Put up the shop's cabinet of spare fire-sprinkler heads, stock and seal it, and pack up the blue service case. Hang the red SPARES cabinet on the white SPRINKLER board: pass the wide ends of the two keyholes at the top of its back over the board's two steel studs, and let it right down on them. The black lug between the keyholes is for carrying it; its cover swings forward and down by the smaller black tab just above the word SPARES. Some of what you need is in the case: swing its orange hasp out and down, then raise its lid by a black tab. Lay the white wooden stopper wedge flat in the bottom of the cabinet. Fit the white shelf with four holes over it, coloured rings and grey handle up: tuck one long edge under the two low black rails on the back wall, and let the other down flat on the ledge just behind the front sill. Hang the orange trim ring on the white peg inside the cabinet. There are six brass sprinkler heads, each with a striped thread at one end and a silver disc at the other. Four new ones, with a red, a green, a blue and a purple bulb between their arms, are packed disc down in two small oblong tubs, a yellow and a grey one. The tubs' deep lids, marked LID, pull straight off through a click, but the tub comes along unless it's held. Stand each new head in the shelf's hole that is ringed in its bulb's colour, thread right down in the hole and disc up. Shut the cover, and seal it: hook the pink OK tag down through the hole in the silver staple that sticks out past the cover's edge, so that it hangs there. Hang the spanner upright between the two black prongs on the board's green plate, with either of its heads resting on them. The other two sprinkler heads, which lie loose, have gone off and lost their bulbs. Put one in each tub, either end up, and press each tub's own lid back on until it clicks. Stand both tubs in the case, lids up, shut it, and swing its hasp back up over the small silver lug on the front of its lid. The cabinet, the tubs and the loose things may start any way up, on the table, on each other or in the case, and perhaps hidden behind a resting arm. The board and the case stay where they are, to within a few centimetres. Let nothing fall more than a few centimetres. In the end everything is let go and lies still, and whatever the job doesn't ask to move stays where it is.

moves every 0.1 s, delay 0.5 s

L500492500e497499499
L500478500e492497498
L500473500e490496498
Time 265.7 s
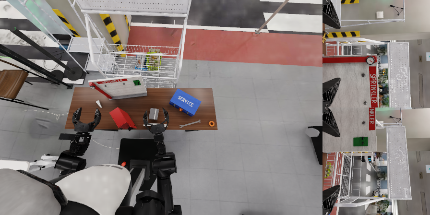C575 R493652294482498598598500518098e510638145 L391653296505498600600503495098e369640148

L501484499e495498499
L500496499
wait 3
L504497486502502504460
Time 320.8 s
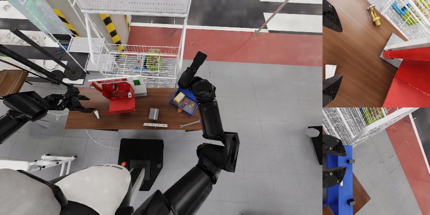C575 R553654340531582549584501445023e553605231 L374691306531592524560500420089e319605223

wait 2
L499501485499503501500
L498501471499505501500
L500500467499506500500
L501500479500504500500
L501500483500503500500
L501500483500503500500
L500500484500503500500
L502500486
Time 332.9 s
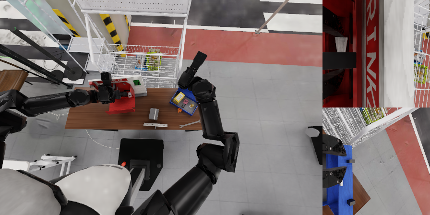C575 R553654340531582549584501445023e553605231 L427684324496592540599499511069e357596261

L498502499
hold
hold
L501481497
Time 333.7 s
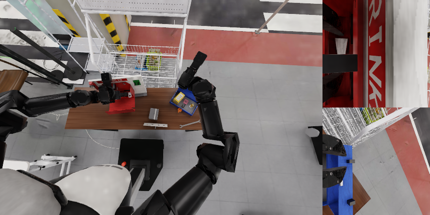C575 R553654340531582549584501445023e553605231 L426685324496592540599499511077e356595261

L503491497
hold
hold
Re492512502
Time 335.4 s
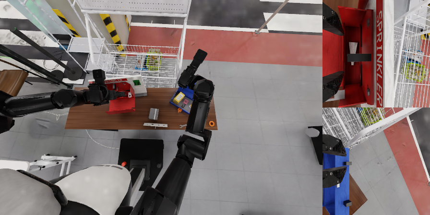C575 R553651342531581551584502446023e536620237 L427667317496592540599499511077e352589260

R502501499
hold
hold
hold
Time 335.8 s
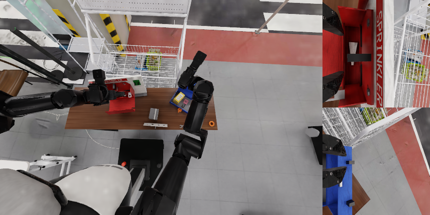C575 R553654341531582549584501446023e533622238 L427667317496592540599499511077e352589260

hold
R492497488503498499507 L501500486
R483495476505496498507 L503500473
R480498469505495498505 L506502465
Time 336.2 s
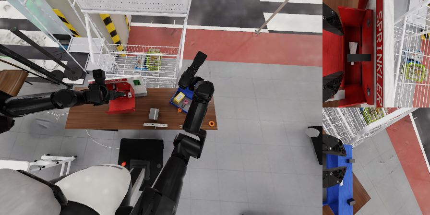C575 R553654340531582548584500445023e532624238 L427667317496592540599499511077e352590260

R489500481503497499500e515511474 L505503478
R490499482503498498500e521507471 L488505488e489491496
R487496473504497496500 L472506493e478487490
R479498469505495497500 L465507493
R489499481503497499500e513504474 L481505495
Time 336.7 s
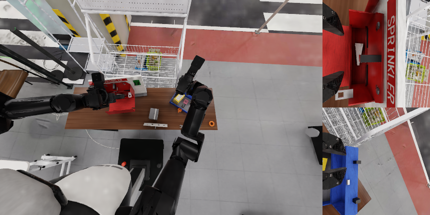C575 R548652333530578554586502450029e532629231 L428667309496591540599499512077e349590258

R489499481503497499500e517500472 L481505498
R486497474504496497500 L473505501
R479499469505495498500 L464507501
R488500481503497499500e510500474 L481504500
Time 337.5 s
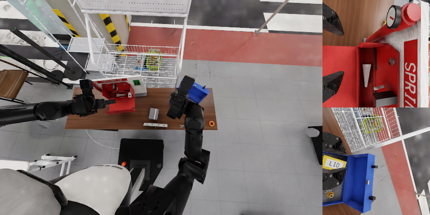C575 R536649315527569567591504459029e539637207 L408671305496592540599499511077e335587249

R480512469505496498500 L464507503
R479514468504496498500e488502448 L464507503
R480515469504495499500e488497445 L464507503
R481518469504495499500 L464507503
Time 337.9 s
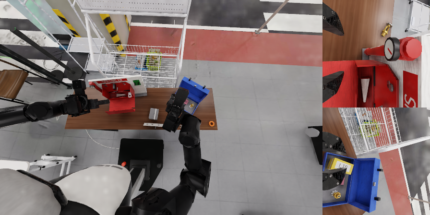C575 R529649306525564572593504464029e539639193 L398673306497592540599499511077e328586243

R481520469504496499500 L464507503
R479522469503496499500 L479504502
R478525469502495499500 L493501501
R478526470502495500500
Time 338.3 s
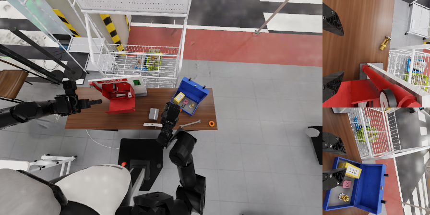C575 R523653296523558578595504469029e535641176 L385675307497592540599499511077e322585236

R479528471502496500500
R480530472502496499500e504472473
R480531472501495500500e505475480
R487521482500497500500
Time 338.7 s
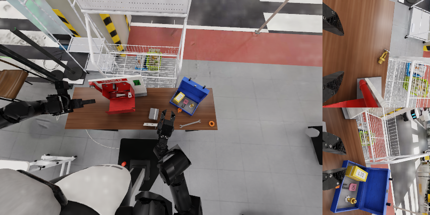C575 R516660284519550585597503476029e530634152 L374677308496592540599499511077e318585230

R489520483500498500500
R486521480503497499500
R483530474502496499500
R489521483
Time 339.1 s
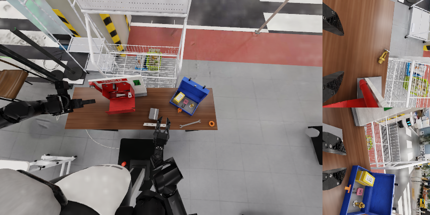C575 R508669274515544588598503482029e529624139 L374677308496592540599499511077e318585230

R490520483501498500500
R487520481504497499500
R485529475501497499500
R490519484
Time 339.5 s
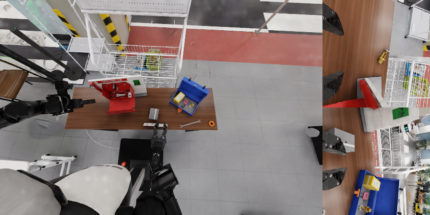C575 R504676268513541591599502485029e528620135 L374677308496592540599499511077e318585230

R491514487501498500500
R491511489503498500500
R492514488
R493511491501499500500
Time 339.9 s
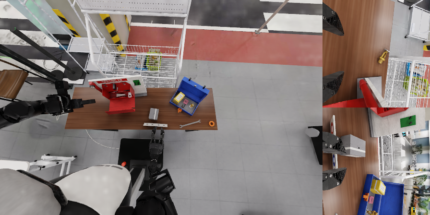C575 R499685260509536593599501490029e525619133 L374677308496592540599499511077e318585230

R495508494
R496506495501499500500
R495504495
R495506495501499500500
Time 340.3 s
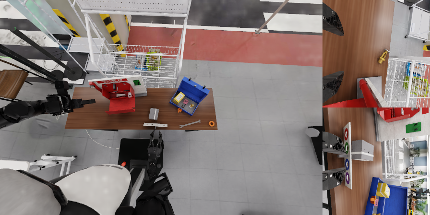C575 R496690255508534594600500491029e523619132 L374677308496592540599499511077e318585230

R496505496e502502503
R496505496e503502502
R497502497
R499501499
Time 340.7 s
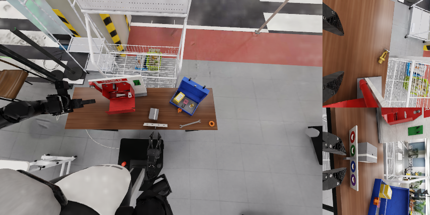C575 R495693253507533594600500493029e522621132 L374677308496592540599499511077e318585230

hold
hold
hold
hold
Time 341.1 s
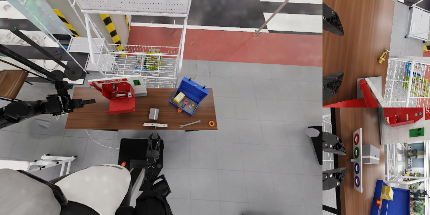C575 R493695252506532594600500493029e522621133 L374677308496592540599499511077e318585230

R500503510500499500500
R500506519
R500505521
R500502513
R501502510
R501504510
R501503510
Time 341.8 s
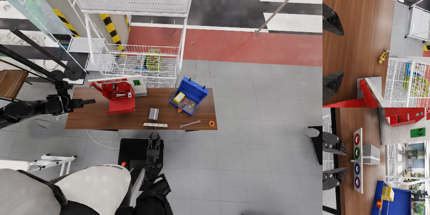C575 R493696255505533594600500494029e522623134 L374677308496592540599499511077e318585230

R501503508
R501502507
R501502507
R500502507
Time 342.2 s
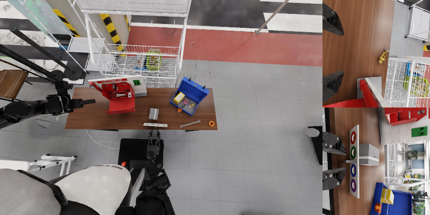C575 R493697260505532594600500494029e522627137 L374677308496592540599499511077e318585230

R500503507
R500502504501500500471
R500501501501500500471
R500501500500500500480
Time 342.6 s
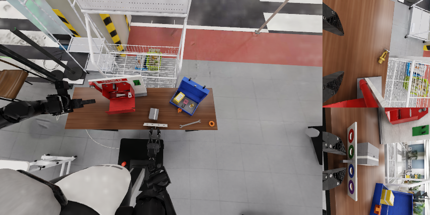C575 R493698263505532595600500494029e521628139 L374677308496592540599499511077e318585230

R499500500500500500495
R499500500500500500495
R499500500500500500495
hold
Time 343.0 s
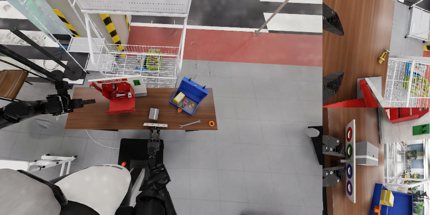C575 R494699265506531595600500494006e521630140 L374677308496592540599499511077e318585230

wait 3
R500481500
R500461501
R500451506501496495495
R498453509501492490495
R497457513502490487495
R496462516502490486495
R496464517502489485495
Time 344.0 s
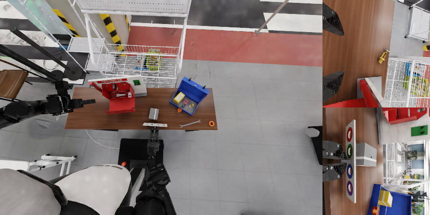C575 R493694265505532595600500494006e522628139 L374677308496592540599499511077e318585230

R495462517502488485495e533491520
R494462518503489485495e533491524
R494462518503489486495
R494462518503488486495
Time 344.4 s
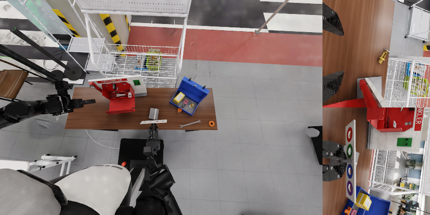C575 R492675270498531595598482508006e534621140 L374677308496592540599499511077e318585230

R494461518503488485495
R494463517503489485495
R493463517503489485495
R492467516503488485495
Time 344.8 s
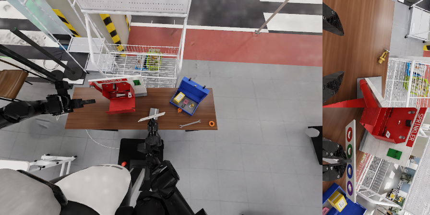C575 R489662276489531594589461523006e545618148 L374677308496592540599499511077e318585230

R490470515503488485495e524487542
R490477513503488485495e522484544
R487478512503488485495
R488484509502489485495
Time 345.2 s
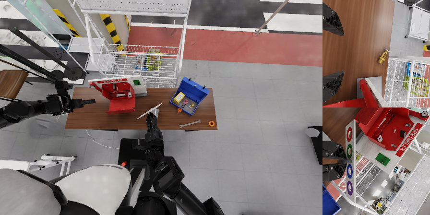C575 R487649282480533592573442536006e555615160 L374677308496592540599499511077e318585230

R485485509503488485495
R486489508503488485495
R486491507503488485495
R485494506502488485495
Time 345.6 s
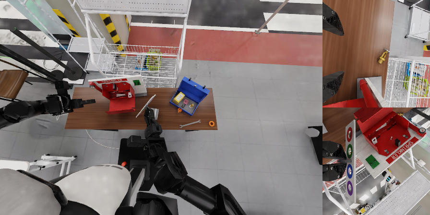C575 R483641287472537589551428546006e563609177 L374677308496592540599499511077e318585230

R485495506502489485495
R485497506503489485495
R483500505502488485495
R483503504501489485495
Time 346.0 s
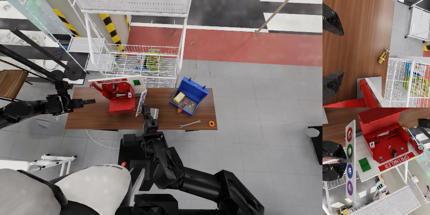C575 R477637290465541584526418551006e567604192 L374677308496592540599499511077e318585230

R483503504502489486495
R482505503502488486495
R484505504502489485495
R483505503501489485495
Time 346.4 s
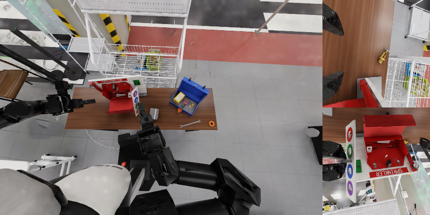C575 R471636292462548579497414551006e566603202 L374677308496592540599499511077e318585230

R482506503501489486495
R483505504502489486495
R483506504502489485495
R483505504502489485495
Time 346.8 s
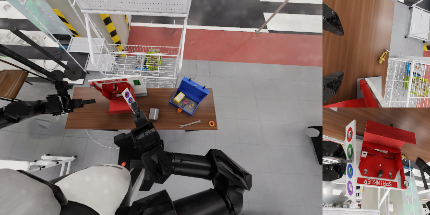C575 R464639293460555574470417546006e563605210 L374677308496592540599499511077e318585230

R483505504502488486495
R483505504502488486495
R484506504502489485495
R482505504503489485495
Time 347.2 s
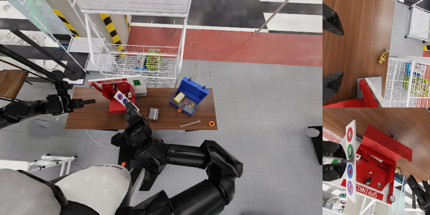C575 R457642293462563568445426538006e559607218 L374677308496592540599499511077e318585230

R483505504502489485495
R483506504502489486495
R482506505502489486495
R482509506501489485495
